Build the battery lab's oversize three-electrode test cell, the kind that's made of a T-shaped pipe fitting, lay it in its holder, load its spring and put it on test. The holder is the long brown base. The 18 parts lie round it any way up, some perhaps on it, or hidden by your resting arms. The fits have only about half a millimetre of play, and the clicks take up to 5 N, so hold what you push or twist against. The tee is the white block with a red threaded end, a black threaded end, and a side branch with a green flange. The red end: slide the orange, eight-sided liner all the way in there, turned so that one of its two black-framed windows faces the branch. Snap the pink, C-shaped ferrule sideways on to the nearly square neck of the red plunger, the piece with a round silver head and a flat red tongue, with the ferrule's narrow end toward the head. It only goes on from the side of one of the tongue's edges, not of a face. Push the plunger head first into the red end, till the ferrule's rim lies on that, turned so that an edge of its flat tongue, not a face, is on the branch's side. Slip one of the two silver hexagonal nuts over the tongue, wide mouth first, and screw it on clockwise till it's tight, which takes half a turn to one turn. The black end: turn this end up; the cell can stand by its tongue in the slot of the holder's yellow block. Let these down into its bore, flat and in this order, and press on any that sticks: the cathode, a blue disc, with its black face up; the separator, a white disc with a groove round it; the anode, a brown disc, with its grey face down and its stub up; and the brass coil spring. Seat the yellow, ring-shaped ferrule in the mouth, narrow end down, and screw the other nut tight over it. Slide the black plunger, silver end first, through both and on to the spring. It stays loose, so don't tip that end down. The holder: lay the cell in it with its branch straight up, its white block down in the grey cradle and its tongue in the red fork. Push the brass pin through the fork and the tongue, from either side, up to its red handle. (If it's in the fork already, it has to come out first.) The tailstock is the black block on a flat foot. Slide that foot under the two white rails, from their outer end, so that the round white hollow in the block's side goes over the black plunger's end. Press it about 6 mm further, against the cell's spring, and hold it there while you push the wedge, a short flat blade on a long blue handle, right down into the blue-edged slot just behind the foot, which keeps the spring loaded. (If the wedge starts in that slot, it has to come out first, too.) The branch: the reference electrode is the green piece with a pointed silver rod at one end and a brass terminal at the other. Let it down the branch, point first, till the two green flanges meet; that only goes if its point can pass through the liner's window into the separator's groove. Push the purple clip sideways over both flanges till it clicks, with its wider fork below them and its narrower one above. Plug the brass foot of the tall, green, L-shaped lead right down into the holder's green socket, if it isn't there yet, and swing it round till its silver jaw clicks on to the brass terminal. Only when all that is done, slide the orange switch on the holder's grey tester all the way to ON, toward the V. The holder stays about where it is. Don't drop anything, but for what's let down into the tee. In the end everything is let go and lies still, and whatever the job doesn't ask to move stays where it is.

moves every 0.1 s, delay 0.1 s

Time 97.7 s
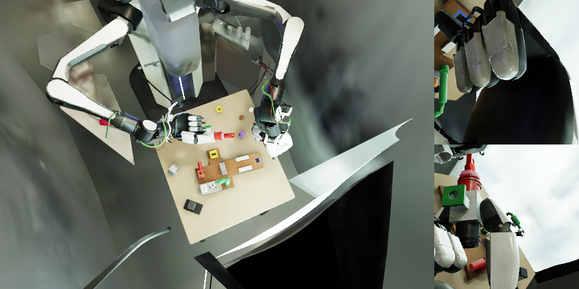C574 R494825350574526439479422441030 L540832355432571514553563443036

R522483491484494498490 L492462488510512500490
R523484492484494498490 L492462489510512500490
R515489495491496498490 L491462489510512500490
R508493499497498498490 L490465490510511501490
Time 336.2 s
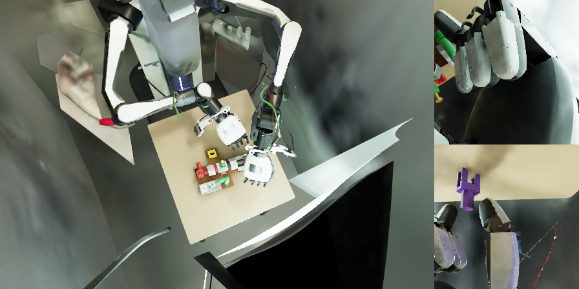C574 R524852362578555530460506592029 L537837326464590526481520404035

R501505500
R501505500
R501504501500499501469
R500503501500499501469
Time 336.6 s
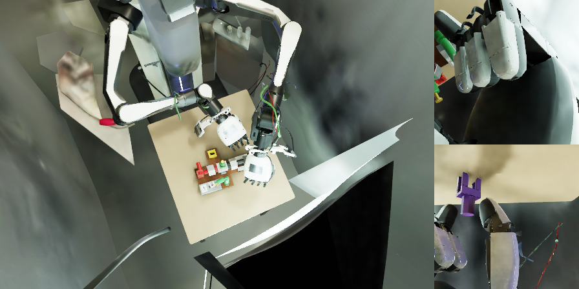C574 R525854362578555530460506592025 L537837326464590526481520404035

R501501501500500500484
R500500500500500500492
R500501500500500500492
R500501500500500500492
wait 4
R498486499
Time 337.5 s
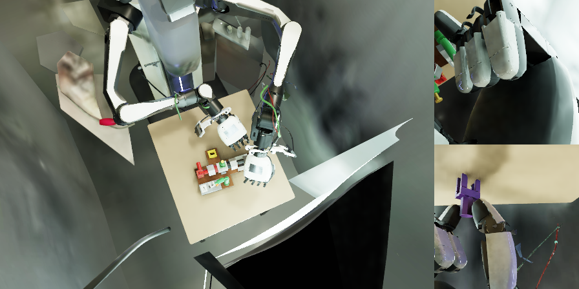C574 R525854362577556530460507591013 L537837326464590526481520404035

R496472498
R497474497496494504492
R498482494491490507492
R497491495491489508492
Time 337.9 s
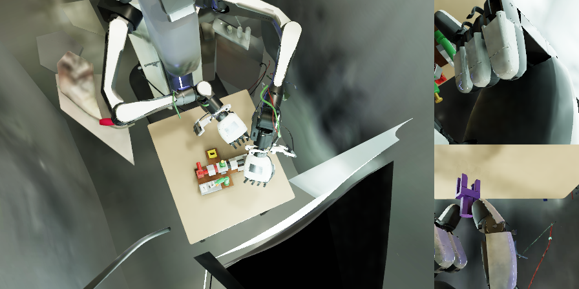C574 R524848362572561532454508588013 L537837326464590526481520404035

R495495496492488509492
R495495497492488510492
R495494496491488509492
R496494496491488509492
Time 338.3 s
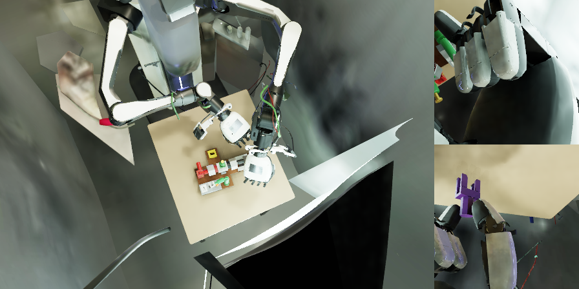C574 R521848361556576534438510578013 L537837326464590526481520404035

R495496496492488509492
R495496496492488509492
R494496495492488509492
R495496496492488509492
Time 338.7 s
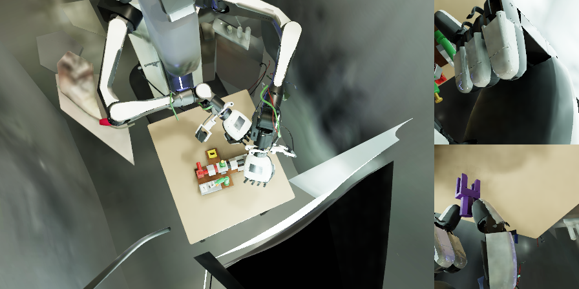C574 R519847359538587532424509564013 L537837326464590526481520404035

R495495496492488509492
R495495497492488509492
R495495497491488509492
R495496497491488509492
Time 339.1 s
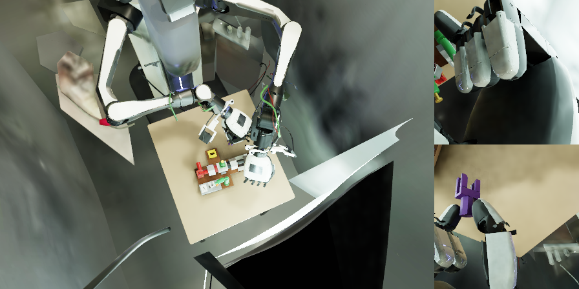C574 R516847357519595525413504549013 L537837326464590526481520404035

R495497497492488509492
R495496497492488509492
R495496497492489509492
R495496497492489509492
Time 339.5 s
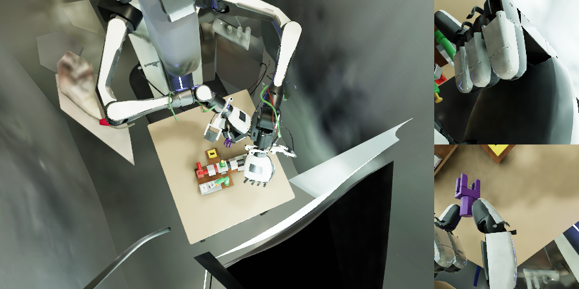C574 R513846356501599514406496532013 L537837326464590526481520404035

R495497497492488509492
R495497497492488509492
R494497497492488509492
R494496497492488509492
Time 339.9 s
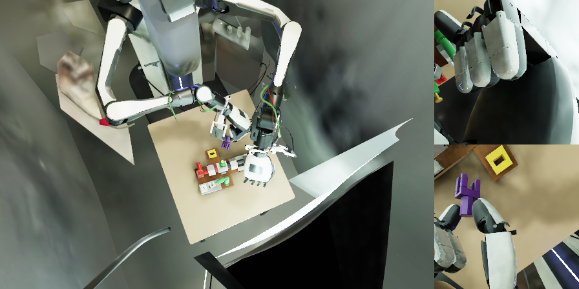C574 R511846354485599500403485517013 L537837326464590526481520404035

R494496497492489510492
R494497497491489510492
R495497497491489509492
R494498498492488509492
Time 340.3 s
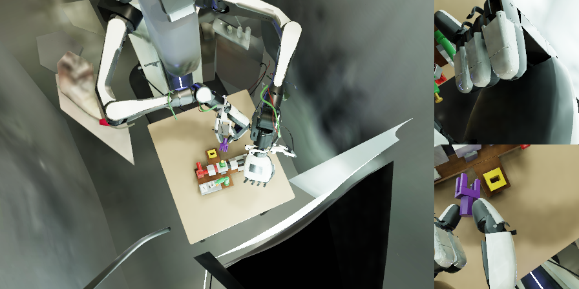C574 R508845352472595483404472503013 L537837326464590526481520404035

R493498498492488510492
R493498498492489510492
R492499497491489510492
R492499497491488510492
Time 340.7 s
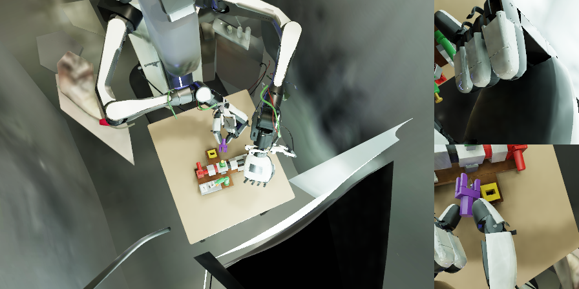C574 R506844351464587465410458490013 L537837326464590526481520404035

R492500498492489511492
R491499497492489511492
R492499497491489510492
R491499497491489510492
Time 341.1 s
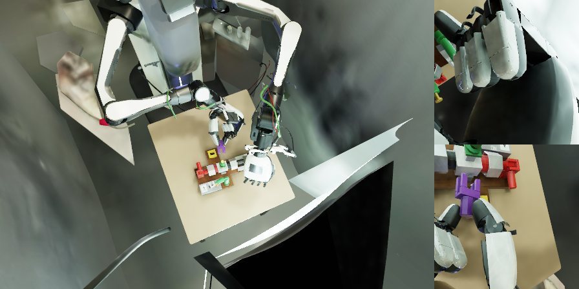C574 R503844350459575448419444482013 L537837326464590526481520404035

R490500497491488511492
R491500496492489511492
R492500495492489511492
R495499493494493507492
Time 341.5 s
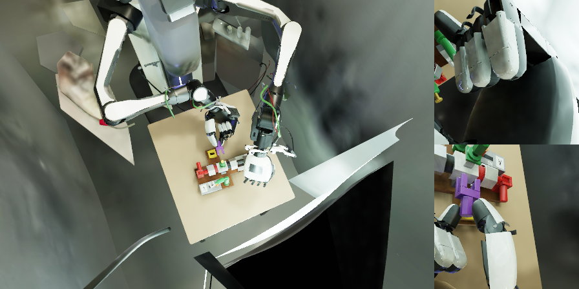C574 R501844348460561432433430477013 L537837326464590526481520404035

R497499492498498502492
R499498492499500501492
R500498491
R501498490499499501492
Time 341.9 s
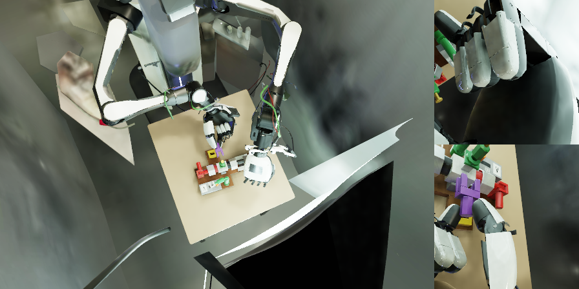C574 R500845346460556428438426476013 L537837326464590526481520404035

R501498490
R500497493
R500497496
R501497499
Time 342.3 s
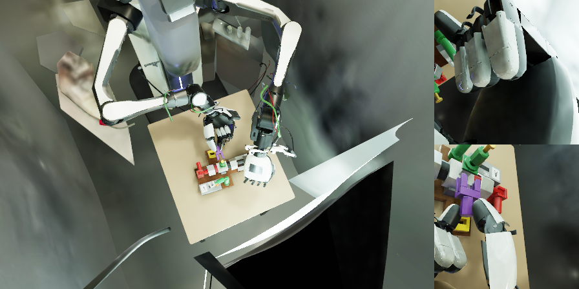C574 R500845344460556427439425476013 L537837326464590526481520404035

R501498499
R501498499
R500498499
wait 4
R501500497499500500492
R501500495
R502500494
R502500493
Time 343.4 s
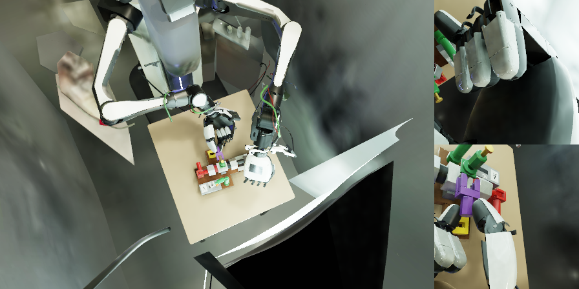C574 R500844342460555427439425477013 L537837326464590526481520404035

R502500495
R502500495
R502500493
R502500494
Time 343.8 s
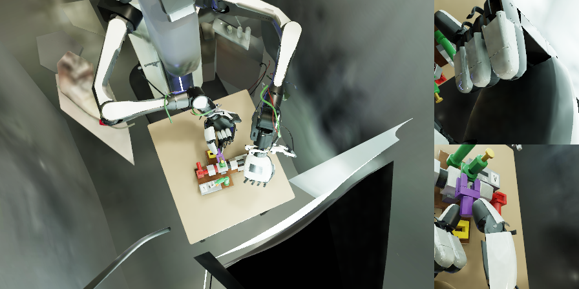C574 R501844341460555427439425477013 L537837326464590526481520404035

R501499497
hold
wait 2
R502499497
R502500495
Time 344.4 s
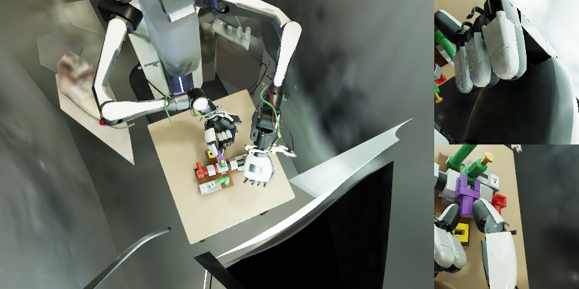C574 R501844339460555427439425477013 L537837326464590526481520404035

R503499493
R503499492
R503499492
R503499492
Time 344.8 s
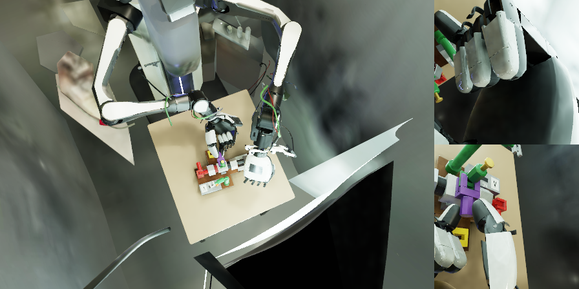C574 R502844337460555427439424477013 L537837326464590526481520404035

R503500492
R503500492
R502500494
R501499496
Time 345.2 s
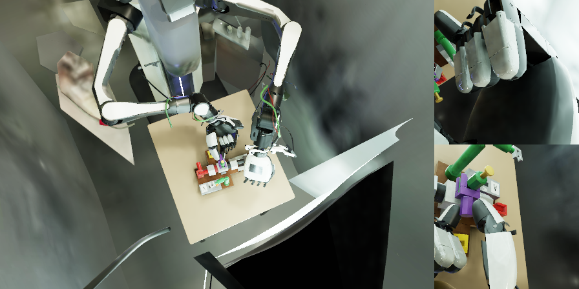C574 R502844335460555427439425476013 L537837326464590526481520404035

R501500496
R501500497
R501500497
R501500497
R501500497
R500500497
R500500500
hold
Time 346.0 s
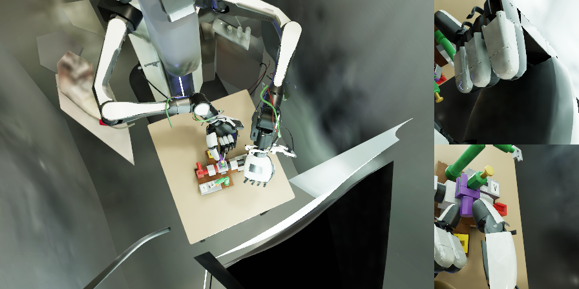C574 R502844335459556427439425477013 L537837326464590526481520404035

hold
hold
hold
R500500499500500500525
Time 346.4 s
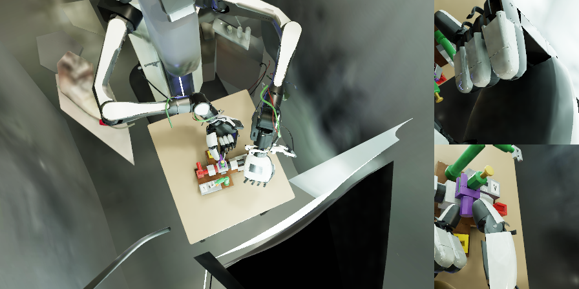C574 R502844335460555427438425477013 L537837326464590526481520404035

R500500500500500500525
R500500500500500500516
R498502502502501501511
R499501501502500501508
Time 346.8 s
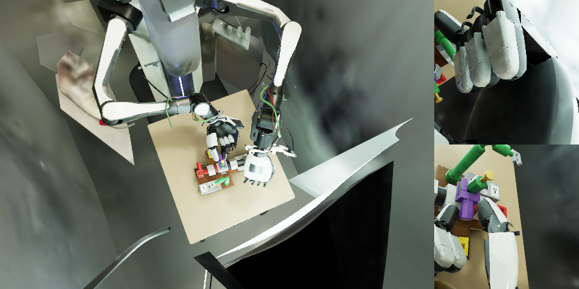C574 R503844335460555426438425477024 L537837326464590526481520404035

R499501501501500500506
R499499500500501500505
R499500500500500500505
R500500500500500500505
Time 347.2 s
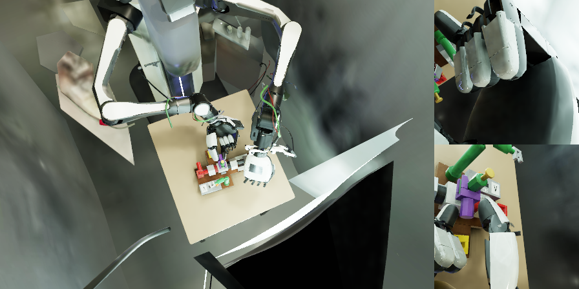C574 R503844335460555427438425477026 L537837326464590526481520404035

R505491512500500500505
R509482525500499500505
R508476525503501496517
R504474521506504491517
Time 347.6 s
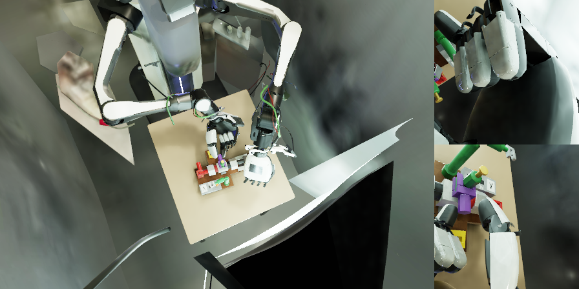C574 R503840339458556429438425478028 L537837326464590526481520404035

R497476508508509489514
R492480499508512489509
R492483495508514490507
R492484494508514491505
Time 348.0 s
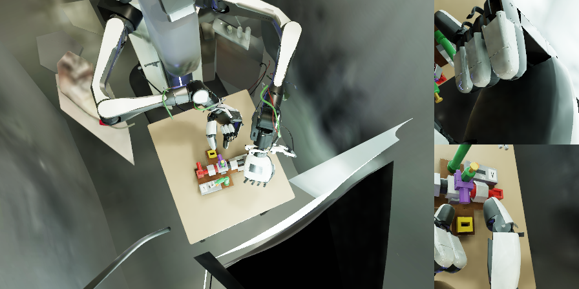C574 R502833343458569441425437479039 L537837326464590526481520404035

R493485494508514490505
R494486493508514490505
R494488492508514491500
R494488492508514491500
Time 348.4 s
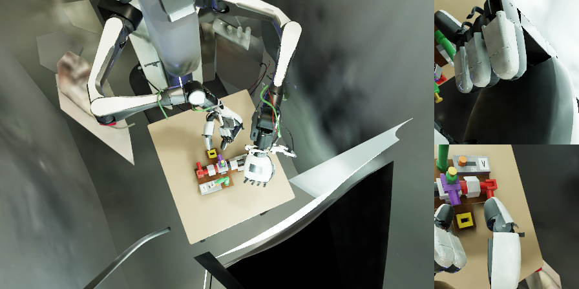C574 R500828341458581459415449488040 L537837326464590526481520404035

R494489491509514491500
R494490490509515491500
R495491488509515491500
R495492488509515491500
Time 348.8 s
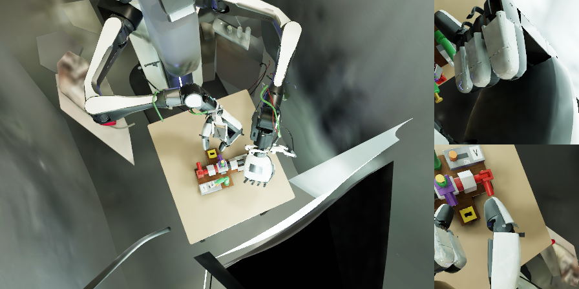C574 R498824339462590479408461500040 L537837326464590526481520404035

R495493488509515491500
R495494488509515491500
R496494488509515492500
R496495487509514492500
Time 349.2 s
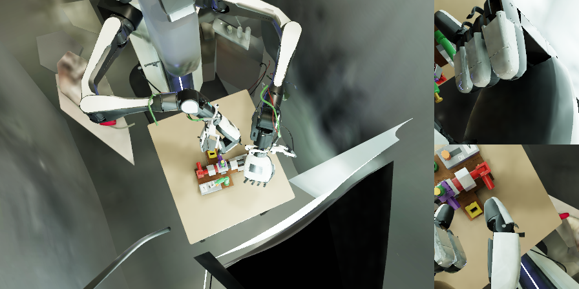C574 R496822336471596498405471514040 L537837326464590526481520404035

R497496486509514492500
R496496486510515492500
R496497485510516492500
R497498485509515492500
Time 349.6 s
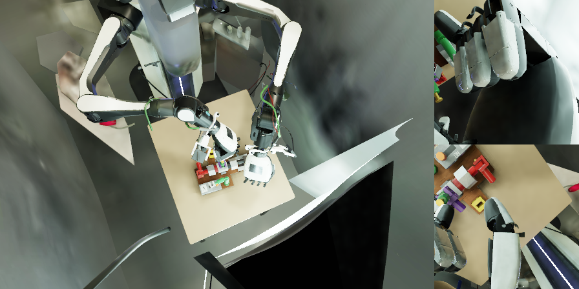C574 R495821332483597517407478530040 L537837326464590526481520404035

R497499485509515493500
R497499485510515493500
R497499484510515493500
R497500483510515492500
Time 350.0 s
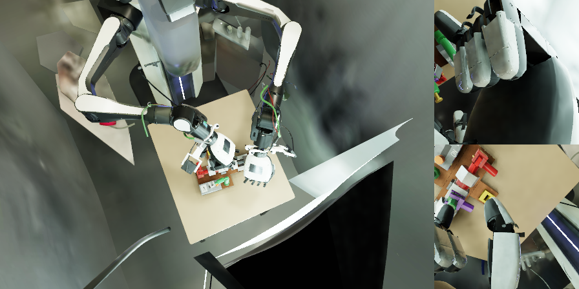C574 R495821328495595531412482544040 L537837326464590526481520404035

R498501483510515492500
R498502483510516493500
R498503482509516494500
R498503482509515494500
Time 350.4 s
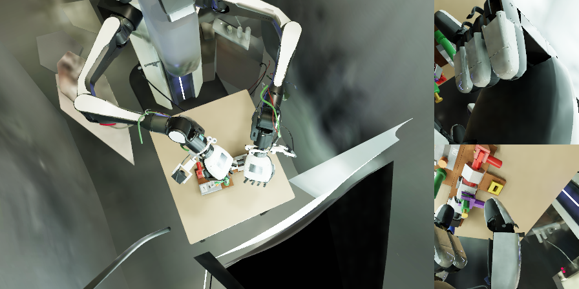C574 R494821321516588544422483561040 L537837326464590526481520404035

R498504482510515493500
R498505482510515493500
R499507481509515494500
R501508481509515494500
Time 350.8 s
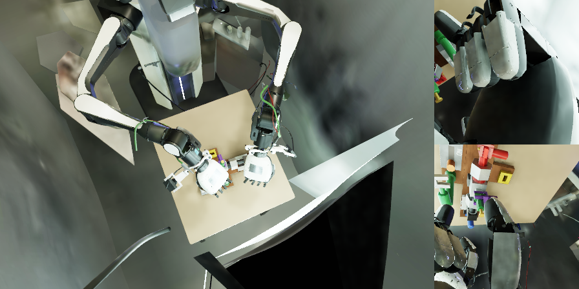C574 R494822314534579551435481574040 L537837326464590526481520404035

R502510483509515494500
R502511485508513495500
R501510488506509497500
R502510494503505499500
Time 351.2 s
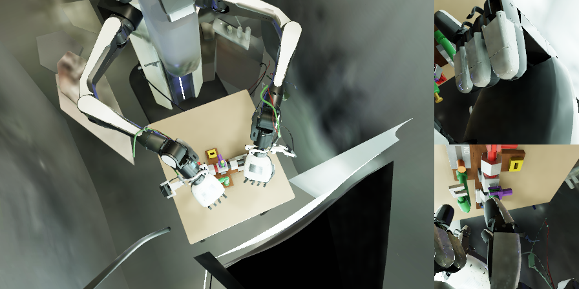C574 R494825308550570551448477582040 L537837326464590526481520404035

R503510498
R503510500
R503509501
R502509500
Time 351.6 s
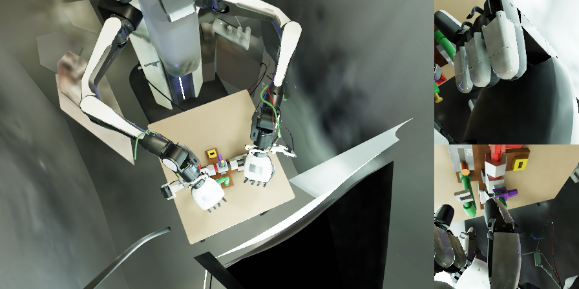C574 R495828307552568551451475583040 L537837326464590526481520404035

R502509500
R502508500
R501505500
R501502500
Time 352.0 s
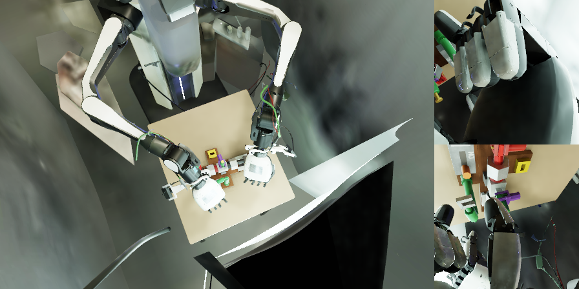C574 R495831307552568551451475583040 L537837326464590526481520404036

hold
hold
R495502506
R491503512499501500500
R488504517
